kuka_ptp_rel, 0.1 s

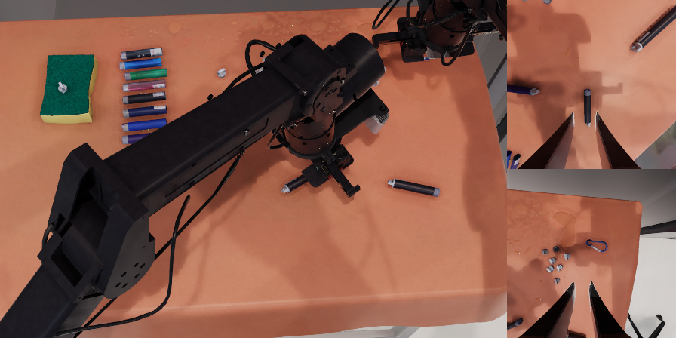R joints 6 124 103 -51 0 0, 484 -264 78, 23 1 -97, 8 -100 1, 17. L joints -49 146 135 -70 -2 9, 342 -98 52, 9 -10 -99, -86 -51 -2, 26. Camera -31 -9 850, 42 -2 -91, -4 -100 0

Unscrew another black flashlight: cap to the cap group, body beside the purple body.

R: GRIP(16.7)
L: PTP_REL {A1 0.00, A2 0.16, A3 -0.27, A4 0.48, A5 0.01, A6 0.01}
